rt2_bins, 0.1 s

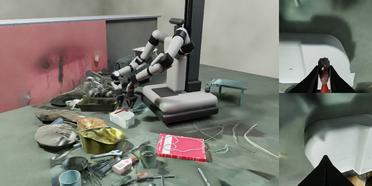R 434 -72 96, -1 25 -97, -26 93 25, 0. L 381 44 125, -2 0 -100, -36 93 0, 16. Camera 896 1711 876, -31 -89 -34, -94 33 0

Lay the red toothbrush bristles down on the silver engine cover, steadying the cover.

0 127 130 127 128 129 129 255 128 128 126 128 128 128 255
